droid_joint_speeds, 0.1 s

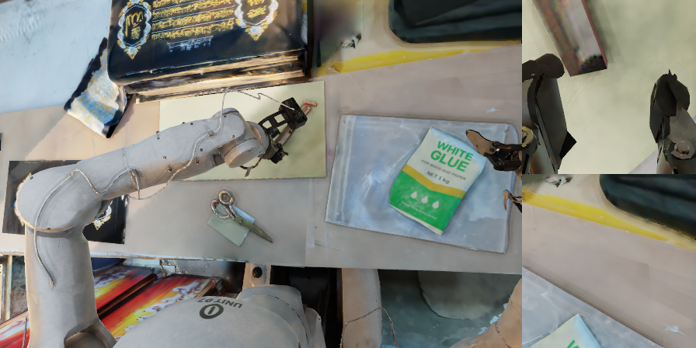R joints -88 -56 130 -107 -29 -40 55, 455 -442 237, 89 37 -27, 39 -92 2, 120. L joints -13 -80 28 -79 -14 9 -54, 443 1 49, 11 -12 -99, -82 -57 -2, 45. Camera 300 -199 818, 8 30 -95, 3 -95 -30

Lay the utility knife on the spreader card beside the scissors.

[0.00, 0.00, 0.00, 0.00, 0.00, 0.00, 0.00, 0.00, 0.12, -0.22, -0.08, 0.49, -0.19, 0.19, -0.08, 0.61]
